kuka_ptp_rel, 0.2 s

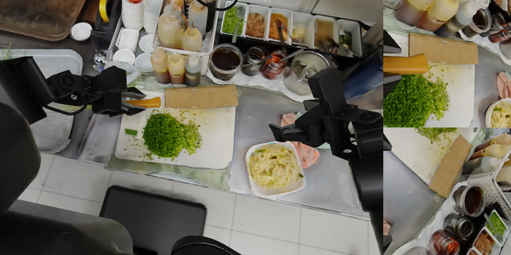R joints 49 -66 -47 -127 -43 49 42, 361 -386 185, 43 43 -79, 71 -71 0, 100. L joints -23 33 -48 -141 7 79 -32, 344 -5 132, 29 -59 -75, -95 -27 -15, 29. Camera 111 -201 753, 29 6 -95, 20 -98 0

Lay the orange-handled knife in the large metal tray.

R: GRIP(99.8)
L: PTP_REL {A1 8.58, A2 2.08, A3 10.95, A4 -2.56, A5 0.09, A6 0.98, A7 1.89}
L: GRIP(0.0)
